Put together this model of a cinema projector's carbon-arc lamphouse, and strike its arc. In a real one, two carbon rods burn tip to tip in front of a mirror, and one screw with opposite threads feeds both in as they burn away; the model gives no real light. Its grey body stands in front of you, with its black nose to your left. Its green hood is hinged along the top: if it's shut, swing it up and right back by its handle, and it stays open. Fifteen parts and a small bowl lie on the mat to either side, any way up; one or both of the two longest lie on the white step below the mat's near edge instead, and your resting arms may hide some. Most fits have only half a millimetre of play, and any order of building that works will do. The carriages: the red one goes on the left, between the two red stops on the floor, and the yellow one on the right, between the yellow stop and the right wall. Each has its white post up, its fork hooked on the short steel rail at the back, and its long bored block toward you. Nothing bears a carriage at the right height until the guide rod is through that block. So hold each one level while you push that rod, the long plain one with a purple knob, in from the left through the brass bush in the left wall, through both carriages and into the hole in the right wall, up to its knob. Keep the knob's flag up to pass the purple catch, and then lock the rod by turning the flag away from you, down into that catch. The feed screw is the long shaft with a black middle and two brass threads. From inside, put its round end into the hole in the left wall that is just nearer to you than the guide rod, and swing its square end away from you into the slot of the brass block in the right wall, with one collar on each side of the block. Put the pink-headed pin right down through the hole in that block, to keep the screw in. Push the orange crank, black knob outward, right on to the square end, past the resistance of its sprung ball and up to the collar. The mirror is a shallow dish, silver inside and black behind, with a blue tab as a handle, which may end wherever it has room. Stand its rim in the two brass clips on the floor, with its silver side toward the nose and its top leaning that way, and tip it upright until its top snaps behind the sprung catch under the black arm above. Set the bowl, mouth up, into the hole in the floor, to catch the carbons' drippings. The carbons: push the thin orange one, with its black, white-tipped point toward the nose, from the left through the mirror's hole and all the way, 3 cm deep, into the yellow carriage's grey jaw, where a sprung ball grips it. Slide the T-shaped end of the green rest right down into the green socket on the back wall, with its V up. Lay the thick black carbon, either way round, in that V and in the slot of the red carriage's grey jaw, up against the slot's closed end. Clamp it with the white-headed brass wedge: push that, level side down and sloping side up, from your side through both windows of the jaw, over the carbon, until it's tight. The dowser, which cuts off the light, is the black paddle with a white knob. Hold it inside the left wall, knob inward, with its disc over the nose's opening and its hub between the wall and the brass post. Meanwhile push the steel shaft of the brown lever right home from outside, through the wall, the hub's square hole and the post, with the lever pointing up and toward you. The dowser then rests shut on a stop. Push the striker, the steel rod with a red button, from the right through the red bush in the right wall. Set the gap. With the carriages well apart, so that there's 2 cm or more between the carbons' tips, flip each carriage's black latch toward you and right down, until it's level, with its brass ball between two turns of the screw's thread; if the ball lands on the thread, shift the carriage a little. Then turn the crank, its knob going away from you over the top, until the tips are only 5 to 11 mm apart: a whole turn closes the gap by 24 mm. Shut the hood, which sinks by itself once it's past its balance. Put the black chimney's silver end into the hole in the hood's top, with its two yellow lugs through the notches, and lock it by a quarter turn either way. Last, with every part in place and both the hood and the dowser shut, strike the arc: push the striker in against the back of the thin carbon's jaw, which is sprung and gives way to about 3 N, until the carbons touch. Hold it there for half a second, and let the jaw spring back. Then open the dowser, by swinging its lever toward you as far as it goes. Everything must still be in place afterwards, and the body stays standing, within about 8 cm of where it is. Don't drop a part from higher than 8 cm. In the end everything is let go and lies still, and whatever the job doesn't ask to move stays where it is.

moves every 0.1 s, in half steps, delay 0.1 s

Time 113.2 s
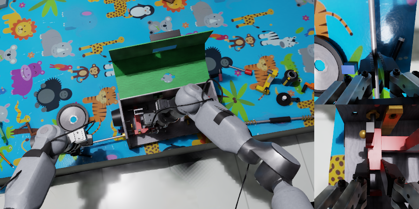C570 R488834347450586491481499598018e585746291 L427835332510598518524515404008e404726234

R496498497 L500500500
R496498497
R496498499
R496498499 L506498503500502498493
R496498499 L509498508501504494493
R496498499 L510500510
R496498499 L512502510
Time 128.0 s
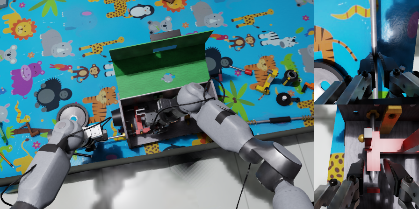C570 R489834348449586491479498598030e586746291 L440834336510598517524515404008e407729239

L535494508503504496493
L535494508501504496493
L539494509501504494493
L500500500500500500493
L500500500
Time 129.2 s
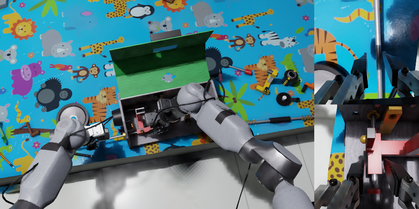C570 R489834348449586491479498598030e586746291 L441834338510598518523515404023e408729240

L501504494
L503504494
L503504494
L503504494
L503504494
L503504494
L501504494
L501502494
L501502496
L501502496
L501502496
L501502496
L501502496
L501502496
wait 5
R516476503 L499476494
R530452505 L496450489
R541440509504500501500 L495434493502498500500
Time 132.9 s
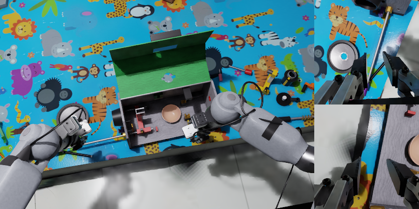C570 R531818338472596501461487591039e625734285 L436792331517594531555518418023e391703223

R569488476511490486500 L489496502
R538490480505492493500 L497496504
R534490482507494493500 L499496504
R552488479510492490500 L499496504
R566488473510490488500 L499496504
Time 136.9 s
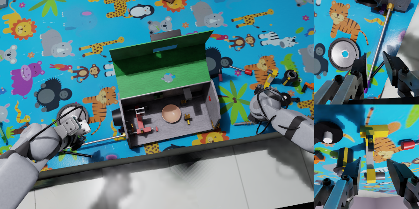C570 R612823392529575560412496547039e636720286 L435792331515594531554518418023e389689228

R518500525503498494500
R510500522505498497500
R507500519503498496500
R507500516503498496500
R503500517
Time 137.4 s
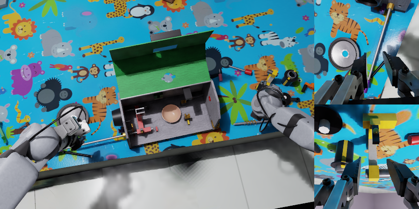C570 R616824397531572562411499546039e634721288 L435792331515594531554518418023e389687228

R505500515502498498500
R505498517503496496500 Le500486510
R502498511 Le500484510
R499498504
R497498504
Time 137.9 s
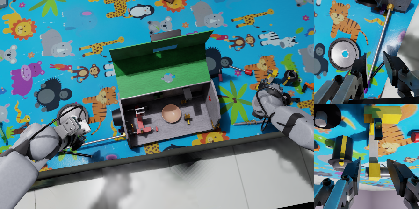C570 R617825400532570564410500544039e633722289 L435792331515594531554518418023e389685229

R497498504
R497498504
R495498503
R495498503
R497498504
R498498502
R498498502
R498498502
R498498502
R498498502
R498498502
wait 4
R505516515
R512530526
R519528522
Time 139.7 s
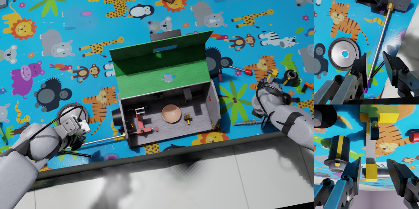C570 R617827403530570564410499543039e631723290 L435792331515594531554518418023e389685229

R521522518
R517518517500502500500
R513518517
R512512510
R511508508
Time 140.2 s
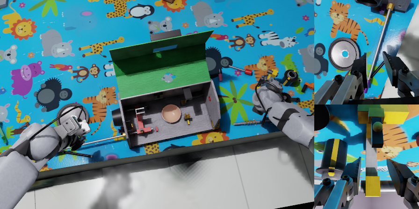C570 R620832407530571564410499543039e626725292 L435792331515594531554518418023e389685229

R509510508
R508512510
R509512508
R508510510
R507506505
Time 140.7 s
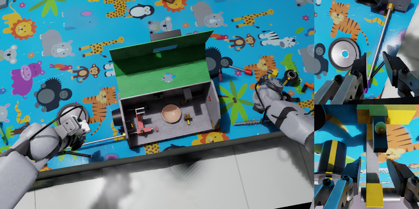C570 R621834409530571564410499544039e623727293 L435792331515594531554518418023e389685229

R506502503
R504502501
hold
hold
hold
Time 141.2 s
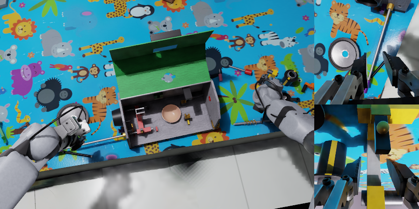C570 R621835410531571564410499544039e622727294 L435792331515594531554518418023e389685229

R502500500500502500461
R502500500500500500461
R502500500502500500473
R500500500502500500486
R502500498500500500485
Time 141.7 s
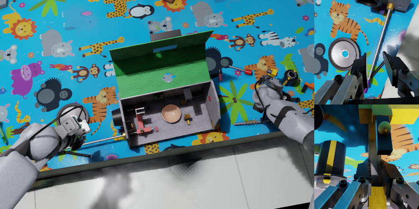C570 R621835410531570564410499544016e622727294 L435792331515594531554518418023e389685229

R502500498500500500485
R504500499
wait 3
R502470498 L481520493513504506517
R500442498 L462538485526508513517
R490428488 L460556462524508514512
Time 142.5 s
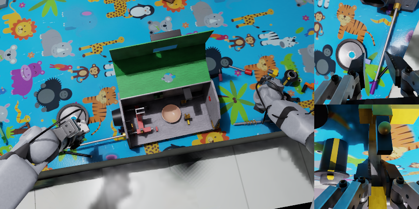C570 R623830409532570564410500544016e626725292 L430794332511590542551531420037e388685226

R474430477 L468554464520508512500
R471452479 L480538474515508507500
R468460472 L478534476513506506500
R469456458 L473532481517506509500
R464456449 L468542474514504511500
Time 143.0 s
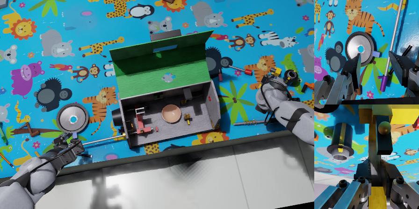C570 R619817401532570564410500544016e635718288 L424802328507582557542550424040e388686218

R470474464 L478532478507502505500
R469484460 L479530480509504506500
R469484446 L472528487517506509500
R461486436 L468540474515506509500
R467492456 L476532477509504508500
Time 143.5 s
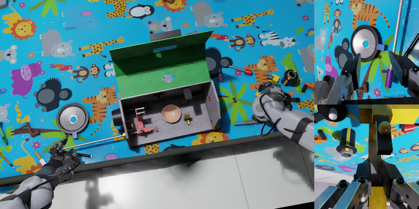C570 R612811390531570564410499545016e641715284 L419808326505574567535561429040e388687216

R470494454 L477532482509502508500
R469490444e512506480 L476530486517506507500
R459492434498496500490e512506478 L470540476517506509500
R468496454 L474536477509502508500
R473492457500496502490 L479532480509504508500
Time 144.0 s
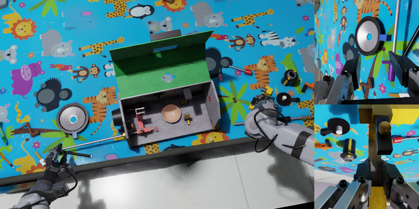C570 R604809377530570564410500543016e644715280 L412814323503564576528573437040e388691218

R471490446500494500490 L476530486515506509500
R461492432500492500490 L468540476515506509500
R470496452500494502490 L477532480509506508500
R472496452498492502490 L475532481509504508500
R471490444500490500490 L474530485517506509500
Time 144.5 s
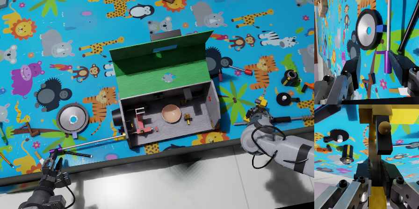C570 R597807365527570566408499538016e647714276 L407819321503554584520582446040e390697221

R461492432500488500490 L470542476516506511500
R470498450498492500490 L474534477509504508500
R468500454498490502490 L475532481509504508500e514542500
R460496450500488500490 L472530485517506509500e520556503
R452500437498486500490 L469538480516506511500
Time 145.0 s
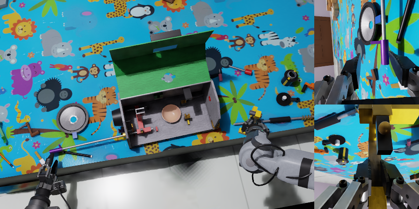C570 R590805353521570568405500530016e649713274 L401825319504541591512590459040e393707225

R463502457498490502490 L475530483509504508500
R457508466498490502490 L485516491
R444512470500488500490 L494504497
R430518459500486502490e478542498
R454512472498492502490e487532494
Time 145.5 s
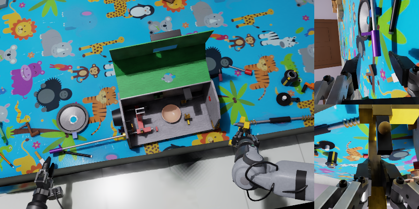C570 R576807342512570571402499518016e646717274 L398829317505536593508593464040e396715226

R456516474498492500490
R445514480500488500490
R432524470498486500490
R457516480500492500490
R454518482498492500490
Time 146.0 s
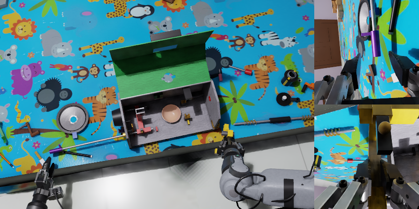C570 R562810336506570571400499509016e641726274 L398830317505536593508593464040e396715226

R446520482498488498490
R431522478500486500490e466542498
R456516484500492500490e479532490
R467518512498490500490
R463516546500484500490
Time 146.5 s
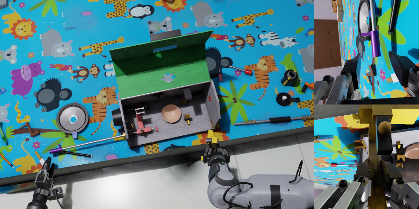C570 R550815333498571570400499498016e634732276 L398830316505536593508593464040e396715226

R459514562502484500490
R471510570502488498490
R483508574500488498490
R488506577502490498490
R494502558502494500490e494500509
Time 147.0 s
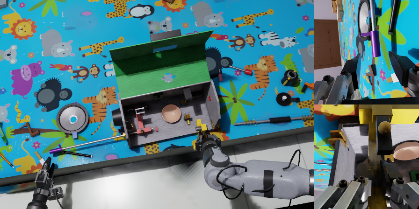C570 R542819349489571570401500485016e631732280 L398830316505536593508593464040e396715226

R494504546500494500490e495502505
R495504542500494500490
R495504540500496498490
R494500535502496500490
R493500527
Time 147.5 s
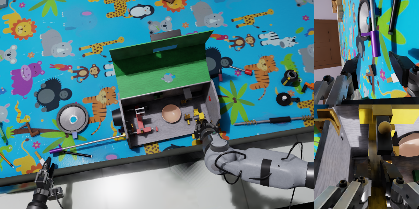C570 R540820357486571569402500480016e630731283 L398830316505536593508593464040e396715226

R500500522500498498490
R497500520
R494498521502498500490
R495500519500496500490
R499500518
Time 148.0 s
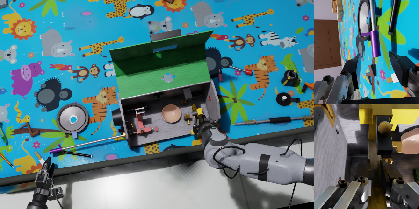C570 R539821362484571568403500477016e629731284 L398830316505536593508593464040e396715226

R498498514
R497498508
R497496504
R499496504
R499496504
R499496504
R499496504
hold
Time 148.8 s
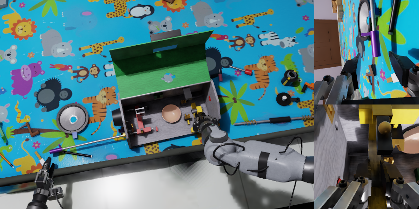C570 R539821363484571568403500477016e628731285 L398830316505536593508593464040e396715226

hold
hold
L500508514488500498500
L499514528476500496500
L499504542483500495500
L501502539489500496500
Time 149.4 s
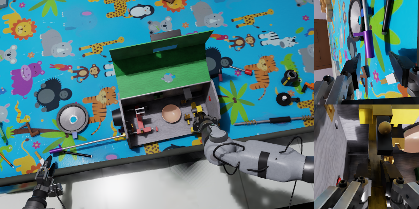C570 R539820364484571568403500477016e628731285 L397832320506547588510588453040e395712227

L503508529491500496500
L504500521
L503502519
L499506516
L499506518
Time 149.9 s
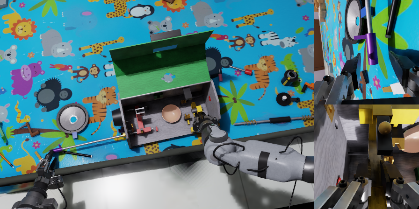C570 R539820364484571568403500477016e628731285 L398834324507551586511585449040e395711229

L497506518
L499506518
L500504514
L498500510
L497500506
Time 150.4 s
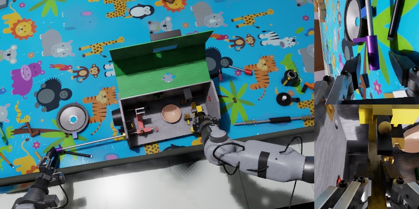C570 R539820364484571568403500477016e628731285 L399836327507551586511585449040e396713231

L497498506
L499498504
L499498504
L499498504
L499498504
L499498504
L499498504
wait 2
L500500502500500500460
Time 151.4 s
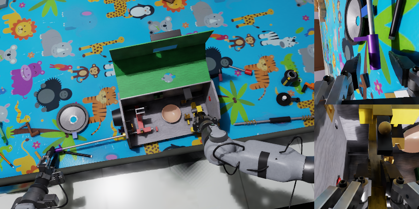C570 R539820364484571568403500477016e628731285 L398836327507550586511585449040e396713231

L500500500500500500460
L500500500500500500472
L500500500500500500485
L500500500500500500485
L500500500500500500485
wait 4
R499504504
R500508510
